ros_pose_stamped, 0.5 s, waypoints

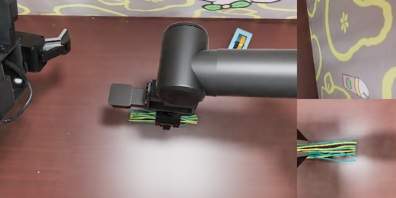R 318 -44 32, -1 1 -100, 100 -10 -1, 12. L 462 223 218, 81 -12 -58, -15 -99 0, 107. Camera 135 3 842, 27 0 -96, 2 -100 1
right_pose: {position: {x: 0.3184, y: -0.0435, z: 0.0321}, orientation: {x: -0.741, y: -0.671, z: 0.000, w: 0.005}}
right_gripper: {position: 0.0119}
left_pose: {position: {x: 0.4622, y: 0.2232, z: 0.2183}, orientation: {x: 0.886, y: -0.066, z: 0.458, w: 0.034}}
left_gripper: {position: 0.1066}

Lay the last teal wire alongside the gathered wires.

right_pose: {position: {x: 0.3247, y: -0.0674, z: 0.1048}, orientation: {x: -0.733, y: -0.680, z: -0.005, w: 0.000}}
right_gripper: {position: 0.0500}
